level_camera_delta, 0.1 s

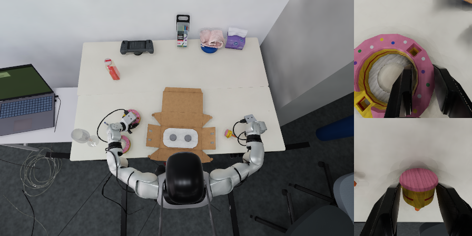R 408 988 226, 11 99 7, 97 -12 23, 39. L -233 997 295, 51 74 43, 65 0 -76, 22. Camera 1016, 0 95 31, 100 0 0

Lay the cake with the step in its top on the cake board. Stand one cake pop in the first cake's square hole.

R500496500500500500461 L500495499500500500478
